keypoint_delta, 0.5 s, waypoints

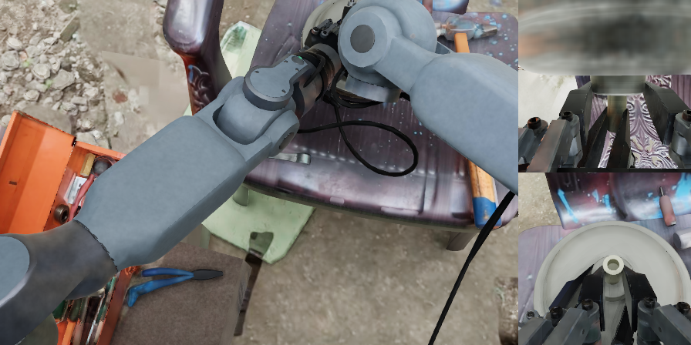R 121 784 429, 8 84 54, 96 7 -26, 15. L 115 808 426, 55 51 66, -78 1 63, 41. Camera 859, -6 97 24, 100 6 0

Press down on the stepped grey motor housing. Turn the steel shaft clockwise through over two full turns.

R476499511564504480530500477 L501500499515500488483500514
